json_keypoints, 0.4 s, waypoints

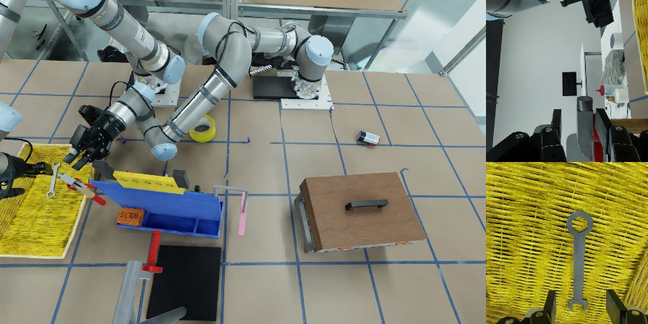R 509 -633 76, -31 -6 -95, 21 -98 -1, 51. L 550 -424 235, 89 -45 0, 1 1 -100, 36. Camera 860 13 813, -48 5 -87, 1 100 5
{"right": {"points": [546.5, -626.2, 190.0, 502.1, -598.9, 76.2, 516.9, -668.0, 75.8]}, "left": {"points": [442.7, -370.2, 235.0, 550.2, -423.6, 207.6, 549.8, -424.0, 263.2]}}

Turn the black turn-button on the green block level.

{"right": {"points": [546.2, -625.8, 189.7, 501.8, -599.0, 75.9, 516.6, -667.5, 75.6]}, "left": {"points": [437.0, -368.0, 243.1, 544.6, -421.4, 215.6, 544.1, -421.8, 271.5]}}
